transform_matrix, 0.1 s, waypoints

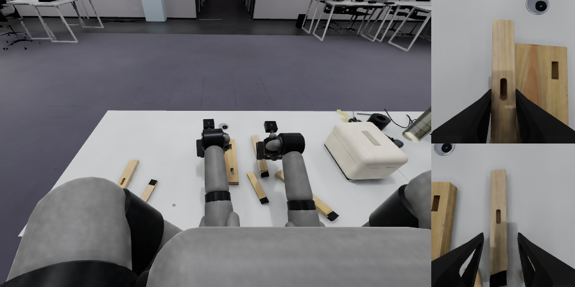R 538 -147 65, 58 1 -81, 3 -100 0, 52. L 552 83 61, 57 5 -82, 9 -100 0, 34. Base. Camera 63 61 613, 69 0 -72, 0 -100 0
right matrix: 0.813 0.025 0.581 0.538 0.021 -1.000 0.013 -0.147 0.581 0.001 -0.814 0.065; gripper: 0.052
left matrix: 0.819 0.089 0.567 0.552 0.072 -0.996 0.053 0.083 0.569 -0.002 -0.822 0.061; gripper: 0.034
base: 0.000 0.000 0.000

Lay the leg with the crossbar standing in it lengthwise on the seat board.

right matrix: 0.813 0.028 0.581 0.537 0.021 -1.000 0.019 -0.148 0.581 -0.003 -0.814 0.065; gripper: 0.053
left matrix: 0.821 0.059 0.568 0.551 0.047 -0.998 0.036 0.076 0.569 -0.003 -0.823 0.062; gripper: 0.020
base: -0.001 0.000 0.000
